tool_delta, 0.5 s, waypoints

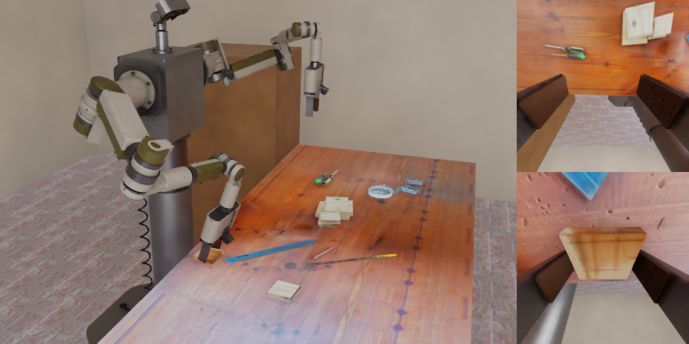R -153 849 1596, -31 94 15, -43 0 -90, 69. L 203 526 2120, -3 100 2, -31 1 -95, 84. Camera 867, 0 34 94, 100 0 0

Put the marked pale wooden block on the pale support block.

R494499481500500500459 L500500500
